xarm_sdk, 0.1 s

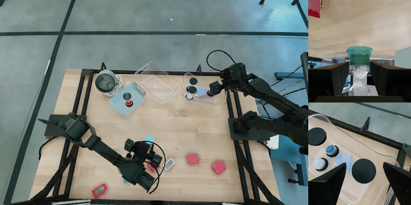R 226 -333 136, 56 26 -78, 42 -91 -1, 60. L -105 44 84, 74 -40 -54, 47 88 -2, 35. Camera -264 23 935, 41 0 -91, 2 -100 1
right.set_servo_cartesian([226.0, -333.4, 135.8, -179.6, -38.4, 24.3])
right.set_gripper_position(642)
left.set_servo_cartesian([-105.0, 43.7, 83.6, -178.3, 57.3, 153.6])
left.set_gripper_position(369)

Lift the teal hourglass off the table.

right.set_servo_cartesian([225.9, -333.3, 135.7, -179.6, -38.4, 24.4])
right.set_gripper_position(657)
left.set_servo_cartesian([-83.7, 6.8, 95.5, -179.1, 59.3, 153.9])
left.set_gripper_position(0)
